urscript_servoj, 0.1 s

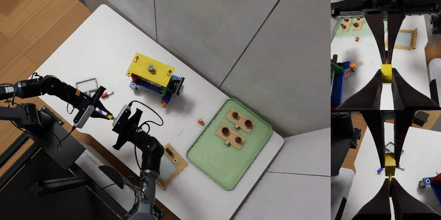R joints 31 86 -56 60 50 -104, 212 4 258, -2 80 -60, 98 13 13, 4. L joints -31 72 -45 -56 42 90, 205 44 270, 19 -76 -62, -98 -12 -15, 13. Camera 204 -239 1191, 16 14 -98, 64 -77 0
servoj([0.5481, 1.4940, -0.9773, 1.0481, 0.8792, -1.8088]) # right
rq_move(246) # right
servoj([-0.5437, 1.2480, -0.7938, -0.9687, 0.7256, 1.5773]) # left
rq_move(221) # left

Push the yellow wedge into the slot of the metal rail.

servoj([0.5480, 1.4940, -0.9773, 1.0481, 0.8794, -1.8112]) # right
rq_move(255) # right
servoj([-0.5411, 1.2481, -0.7844, -0.9742, 0.7300, 1.5805]) # left
rq_move(255) # left
